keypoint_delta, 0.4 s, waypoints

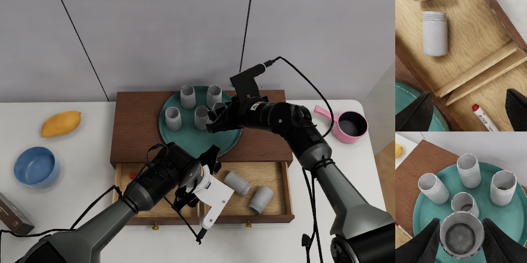R 40 741 409, -54 70 47, 79 23 57, 39. L 2 819 255, 21 97 14, -56 24 -79, 66. Camera 969, -1 90 43, 100 2 0

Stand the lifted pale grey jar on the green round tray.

R521530512536516527516489516 L596533484462497559491493517
